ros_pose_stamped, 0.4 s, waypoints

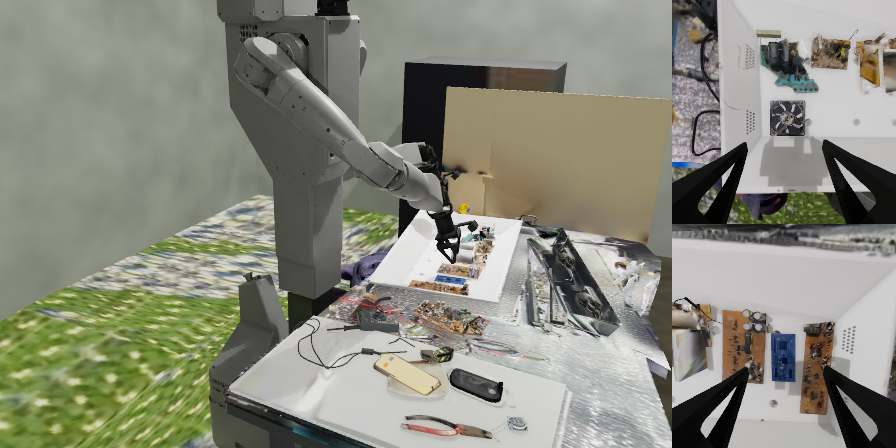R 416 261 101, 33 9 -94, 26 -96 -1, 89. L 197 648 149, 41 10 -91, 22 -98 -1, 88. Base. Head 0 68. Camera 1115 -1491 888, -53 78 -34, 83 56 0
right_pose: {position: {x: 0.4155, y: 0.2605, z: 0.1011}, orientation: {x: -0.976, y: -0.130, z: -0.171, w: 0.026}}
right_gripper: {position: 0.0886}
left_pose: {position: {x: 0.1966, y: 0.6482, z: 0.1491}, orientation: {x: -0.971, y: -0.106, z: -0.214, w: 0.030}}
left_gripper: {position: 0.0883}
base: {forward: 0.0000, left: 0.0000, turn_left: 0.000}
head: {pan: 0.000, tilt: 1.181}

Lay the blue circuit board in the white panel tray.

finished: true
